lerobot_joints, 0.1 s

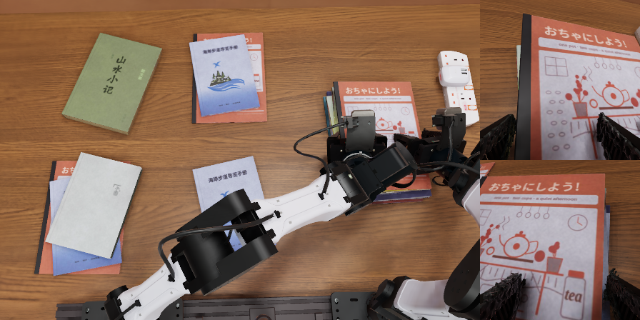R joints -32 90 38 -1 -40 -24, 348 -346 89, 75 27 -60, 19 -96 -20, 64. L joints -65 132 98 -14 -38 -49, 349 -220 98, 78 -21 -58, -9 -97 23, 63. Camera 32 35 897, 32 -1 -95, -3 -100 0
{"right_j1.pos": -32.2, "right_j2.pos": 90.4, "right_j3.pos": 38.2, "right_j4.pos": -1.4, "right_j5.pos": -39.7, "right_j6.pos": -24.0, "right_grip.pos": 71, "left_j1.pos": -64.7, "left_j2.pos": 131.8, "left_j3.pos": 98.1, "left_j4.pos": -13.5, "left_j5.pos": -38.2, "left_j6.pos": -49.2, "left_grip.pos": 71}

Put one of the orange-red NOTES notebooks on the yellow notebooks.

{"right_j1.pos": -33.0, "right_j2.pos": 90.6, "right_j3.pos": 38.9, "right_j4.pos": -2.0, "right_j5.pos": -41.3, "right_j6.pos": -25.6, "right_grip.pos": 71, "left_j1.pos": -65.0, "left_j2.pos": 131.7, "left_j3.pos": 96.7, "left_j4.pos": -13.4, "left_j5.pos": -38.8, "left_j6.pos": -48.7, "left_grip.pos": 71}
